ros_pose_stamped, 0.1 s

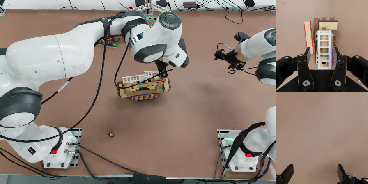R 419 -410 201, 25 5 -97, -49 -86 -17, 88. L 317 -43 302, 2 -4 -100, -99 -13 -1, 51. Camera -49 58 1044, 33 1 -95, 1 -100 -1
right_pose: {position: {x: 0.4192, y: -0.4100, z: 0.2015}, orientation: {x: -0.956, y: 0.262, z: -0.116, w: 0.056}}
right_gripper: {position: 0.0884}
left_pose: {position: {x: 0.3170, y: -0.0428, z: 0.3018}, orientation: {x: 0.753, y: -0.658, z: 0.019, w: 0.008}}
left_gripper: {position: 0.0509}

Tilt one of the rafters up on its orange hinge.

left_pose: {position: {x: 0.3120, y: -0.0353, z: 0.3069}, orientation: {x: 0.751, y: -0.660, z: 0.013, w: 0.008}}
left_gripper: {position: 0.0510}
